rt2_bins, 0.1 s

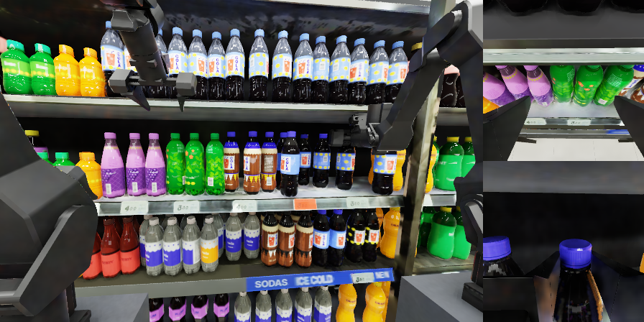R 508 -408 216, 98 -21 6, -21 -98 0, 26. L 352 250 287, 77 1 -64, 1 -100 0, 86. Camera -134 77 194, 99 -8 -11, -8 -100 1

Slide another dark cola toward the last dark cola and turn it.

0 123 121 127 129 128 105 211 128 128 128 128 128 128 0
